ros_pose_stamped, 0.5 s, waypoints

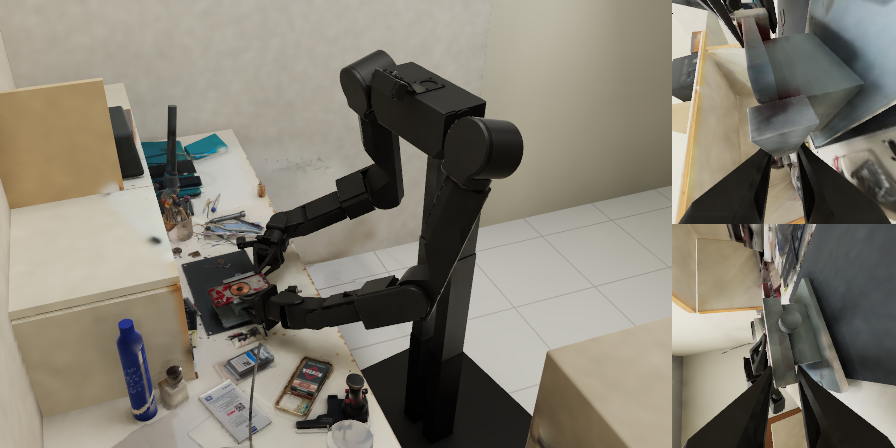R 415 -273 76, 74 61 -28, -24 -15 -96, 28. L 498 -188 72, 46 -86 -24, 1 28 -96, 26. Base. Camera 1020 1111 1261, -43 -70 -56, -85 52 0
right_pose: {position: {x: 0.4149, y: -0.2730, z: 0.0758}, orientation: {x: -0.717, y: 0.354, z: -0.246, w: 0.547}}
right_gripper: {position: 0.0281}
left_pose: {position: {x: 0.4982, y: -0.1883, z: 0.0718}, orientation: {x: -0.140, y: 0.776, z: -0.586, w: 0.189}}
left_gripper: {position: 0.0263}
base: {forward: 0.0000, left: 0.0000, turn_left: 0.000}

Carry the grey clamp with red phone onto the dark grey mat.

right_pose: {position: {x: 0.4220, y: -0.2769, z: 0.0665}, orientation: {x: -0.714, y: 0.350, z: -0.259, w: 0.548}}
right_gripper: {position: 0.0000}
left_pose: {position: {x: 0.5065, y: -0.1913, z: 0.0659}, orientation: {x: -0.134, y: 0.772, z: -0.590, w: 0.194}}
left_gripper: {position: 0.0000}
base: {forward: -0.0002, left: -0.0001, turn_left: -0.001}
